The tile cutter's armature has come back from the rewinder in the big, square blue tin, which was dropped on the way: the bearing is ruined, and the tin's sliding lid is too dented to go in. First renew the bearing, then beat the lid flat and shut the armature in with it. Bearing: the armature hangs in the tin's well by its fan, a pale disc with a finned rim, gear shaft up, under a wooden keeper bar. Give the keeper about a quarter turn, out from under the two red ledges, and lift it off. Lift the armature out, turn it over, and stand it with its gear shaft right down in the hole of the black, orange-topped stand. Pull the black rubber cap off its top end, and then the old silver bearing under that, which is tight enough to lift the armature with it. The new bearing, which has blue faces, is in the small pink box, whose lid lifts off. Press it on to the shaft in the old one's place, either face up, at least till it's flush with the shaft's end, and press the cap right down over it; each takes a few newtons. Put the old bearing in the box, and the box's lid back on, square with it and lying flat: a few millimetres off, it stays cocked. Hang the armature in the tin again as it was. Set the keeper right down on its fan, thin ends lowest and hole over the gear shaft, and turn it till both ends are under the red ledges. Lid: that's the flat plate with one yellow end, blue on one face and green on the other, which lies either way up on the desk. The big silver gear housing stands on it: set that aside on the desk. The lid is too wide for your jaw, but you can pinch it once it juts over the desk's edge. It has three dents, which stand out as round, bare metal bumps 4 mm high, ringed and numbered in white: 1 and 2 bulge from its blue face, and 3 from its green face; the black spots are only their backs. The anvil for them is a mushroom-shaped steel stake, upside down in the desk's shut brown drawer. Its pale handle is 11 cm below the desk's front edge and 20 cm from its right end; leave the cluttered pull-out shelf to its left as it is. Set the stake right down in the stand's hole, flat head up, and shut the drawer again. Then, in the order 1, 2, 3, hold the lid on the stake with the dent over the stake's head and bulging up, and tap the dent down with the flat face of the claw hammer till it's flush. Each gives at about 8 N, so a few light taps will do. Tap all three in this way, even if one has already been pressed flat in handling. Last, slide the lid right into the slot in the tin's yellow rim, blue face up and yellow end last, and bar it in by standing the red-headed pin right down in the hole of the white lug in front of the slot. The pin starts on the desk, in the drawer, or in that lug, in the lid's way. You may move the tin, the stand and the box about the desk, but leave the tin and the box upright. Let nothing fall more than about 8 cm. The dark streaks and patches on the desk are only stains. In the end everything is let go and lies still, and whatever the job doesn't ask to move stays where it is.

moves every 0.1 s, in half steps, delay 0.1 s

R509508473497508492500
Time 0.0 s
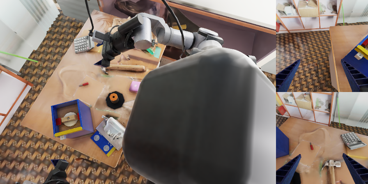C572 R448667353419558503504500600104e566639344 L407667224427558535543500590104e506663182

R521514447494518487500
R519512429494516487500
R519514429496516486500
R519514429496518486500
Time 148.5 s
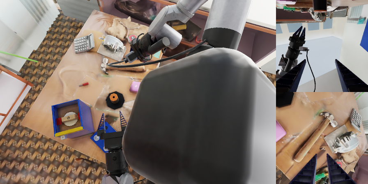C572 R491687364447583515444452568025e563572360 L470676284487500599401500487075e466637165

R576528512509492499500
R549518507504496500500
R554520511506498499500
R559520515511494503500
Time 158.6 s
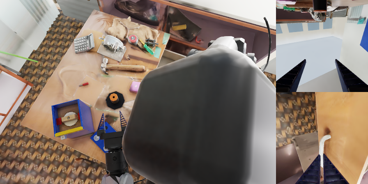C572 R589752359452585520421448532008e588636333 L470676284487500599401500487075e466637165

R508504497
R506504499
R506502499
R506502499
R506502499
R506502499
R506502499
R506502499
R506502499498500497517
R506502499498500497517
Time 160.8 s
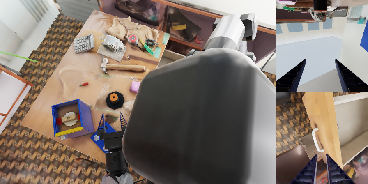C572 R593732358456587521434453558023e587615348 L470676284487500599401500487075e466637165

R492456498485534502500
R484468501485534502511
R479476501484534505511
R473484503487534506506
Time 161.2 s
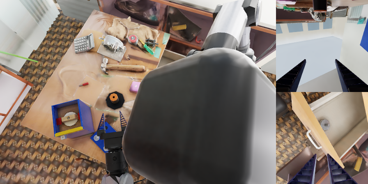C572 R591724358459589522452459578033e584606353 L470676284487500599401500487075e466637165

R474488504486534504500
R471494502486534504500
R468496506486534504500
R464500503486534504500
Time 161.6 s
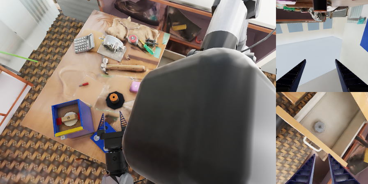C572 R586723359464590523478468592034e580600357 L470676284487500599401500487075e466637165

R467502507488532503500
R464504503486534504500
R465504505487534506500
R463504504487532506500
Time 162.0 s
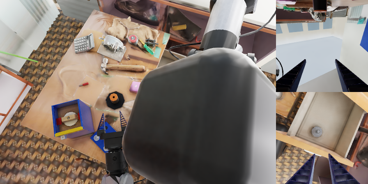C572 R580723360467591523500475597034e577597358 L470676284487500599401500487075e466637165

R465506505486532504500
R464508506486534504500
R465510505486534504500
R465514505488532503500
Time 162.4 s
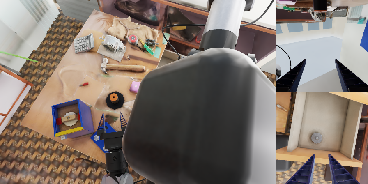C572 R573725361471593521528487595034e574595360 L470676284487500599401500487075e466637165

R468518506488532503500
R468530506487534506500
R474540507489534505500
R483526503494518501500
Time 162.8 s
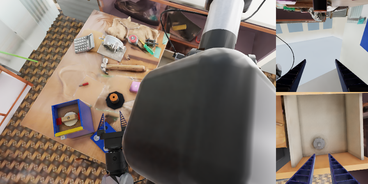C572 R568731362474594520550496587034e573597360 L470676284487500599401500487075e466637165

R489524505496508500500
R495530503496510500500
R493530504498510501500
R495526503498508501500
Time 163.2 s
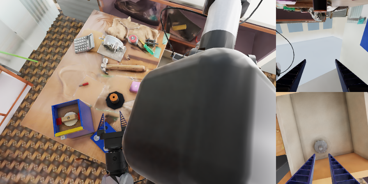C572 R567737362475595519555498583034e573602359 L470676284487500599401500487075e466637165

R495520503498508501500
R495516503
R496514500498504501500e510512494
R496514500498506501500e510510494
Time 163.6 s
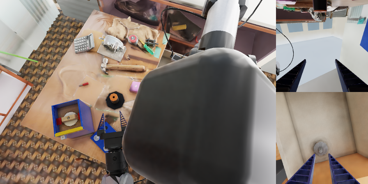C572 R566740363475595519559499581034e574605359 L470676284487500599401500487075e466637165

R499514503
R498514501497504499500
R498508501
R497502502
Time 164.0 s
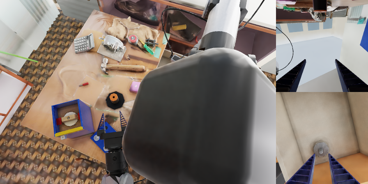C572 R567742363476595518560500580034e575607358 L470676284487500599401500487075e466637165

hold
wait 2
R500516496
R502532492
R500542493
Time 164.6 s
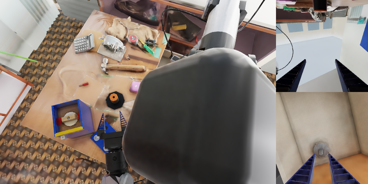C572 R567746362476595518561500579034e575610357 L470676284487500599401500487075e466637165

R500544500
R499526503
R499508506
R499500503503500501466
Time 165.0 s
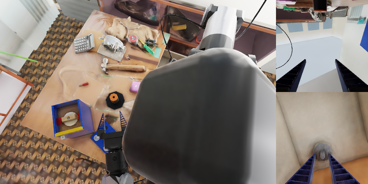C572 R567751362476595518561500580034e576616355 L470676284487500599401500487075e466637165

R498500501501500502466
R499500498500500500481
R502500496499500498492
R501500497500500500492
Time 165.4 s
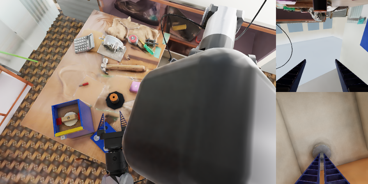C572 R566751362475595519560499580010e576615355 L470676284487500599401500487075e466637165

R502500499500500500492
R502466499
R502430499
R501414502
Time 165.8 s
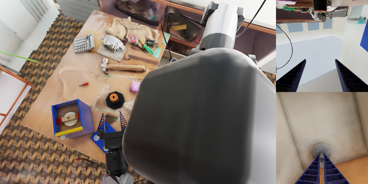C572 R566742362475595519561500580010e575608357 L470676284487500599401500487075e466637165

R501414497
R502450496
R502486499
hold
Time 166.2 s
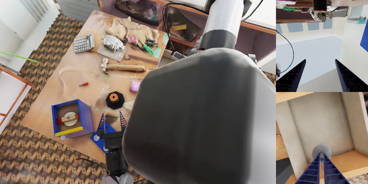C572 R567734362476595519560500580010e573598360 L470676284487500599401500487075e466637165

hold
hold
R470460505
R441422508
R422408511
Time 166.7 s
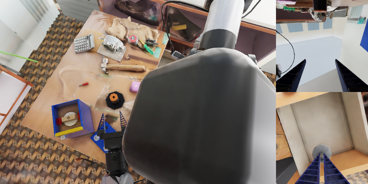C572 R560723363477595519561499579010e570589360 L470676284487500599401500487075e466637165

R423410506
R417414500
R411422494498500501492
R416446479
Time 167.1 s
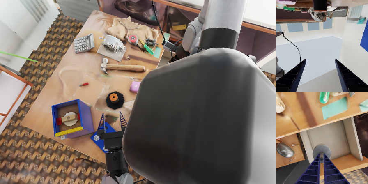C572 R547708364477596519562499579010e564575360 L470676284487500599401500487075e466637165

R425468474498500504492
R430476468
R453482485
R454486479498500501492
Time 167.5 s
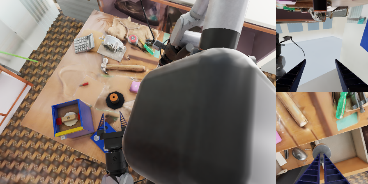C572 R533703358476595517562501579010e561570359 L470676284487500599401500487075e466637165

R445488473499502498492
R428486465498502501492
R451490474
R450490477497500502492
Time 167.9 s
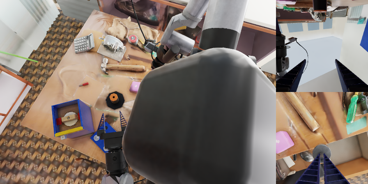C572 R524701353477596517563501577010e561573360 L470676284487500599401500487075e466637165

R443488472
R426484464
R447488476499500503492
R447488476497502502492
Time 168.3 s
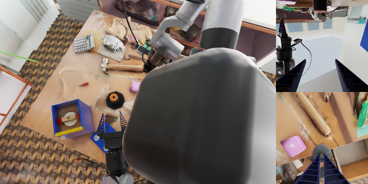C572 R513699347479596516565502576010e560581362 L470676284487500599401500487075e466637165

R443486472
R425484467
R448488478
R449484475497502502492
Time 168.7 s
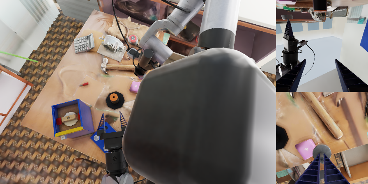C572 R503697341478596515565503576010e558591364 L470676284487500599401500487075e466637165

R445482468e480568503
R431478461497502502492e469578500
R454484475
R458480474497504502492
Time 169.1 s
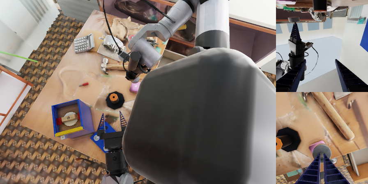C572 R493694334479597513567505574010e553603364 L470676284487500599401500487075e466637165

R455474462496506500492
R444470452494504501492
R460478471
R467476466496504500492
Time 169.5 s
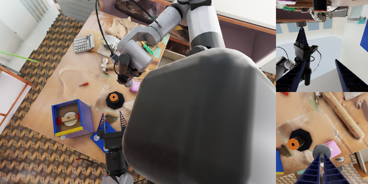C572 R485689327480597510569507572010e544610362 L470676284487500599401500487075e466637165

R467470455494508499492
R457464447493506500492
R470476467
R473474465496506500492
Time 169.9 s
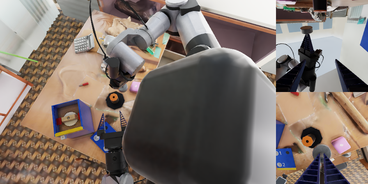C572 R478684318481598507572509569010e534614360 L470676284487500599401500487075e466637165

R473468453493508497492
R464464447491506501492
R474474467496504500492e458478493
R479476471496504500492e463468497
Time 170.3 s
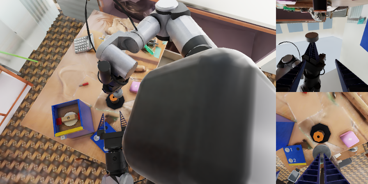C572 R474678308483599503576511564010e525615357 L470676284487500599401500487075e466637165

R481478474497504499492
R481480474496504500492
R486484478
R489488483497502499492e480474498
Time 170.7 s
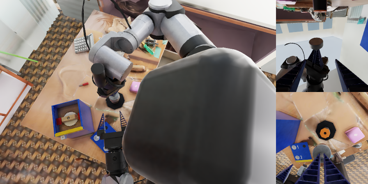C572 R471674303484599501578512561010e519611356 L470676284487500599401500487075e466637165

R489488486e482466502
R490490495
R492492491498502501492
R494492490
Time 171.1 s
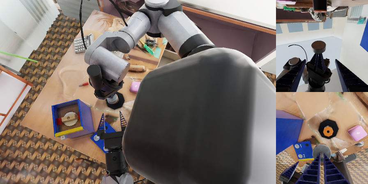C572 R469673301484599500579513561010e516608355 L470676284487500599401500487075e466637165

R494492490499502498492e487480499
R494492490e487476499
R494494499
hold
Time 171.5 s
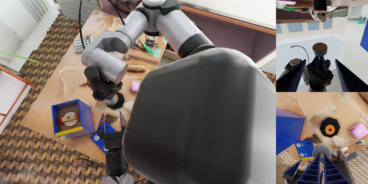C572 R468672299485599500579512560010e514606354 L470676284487500599401500487075e466637166

hold
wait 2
L497500525
L496500547
L497496552
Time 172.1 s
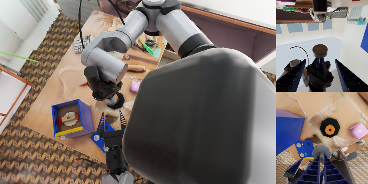C572 R468672300485599500579512560010e514606354 L470676289487500599401500487075e467638168

L496498528
L498498523
L497498525
L496496528
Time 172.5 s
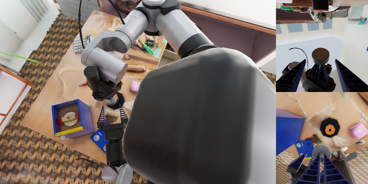C572 R468672300485599500579512560010e514606354 L469676295487500599401500487075e466640172

L495498522
L497498518
L498498515
L498498515
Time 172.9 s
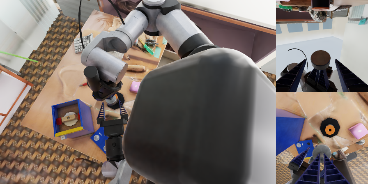C572 R468672300485599500579512560010e514606354 L469676298487500599401500487075e466641175

L498498515
L498498515
L499498510
L500498504500500500460
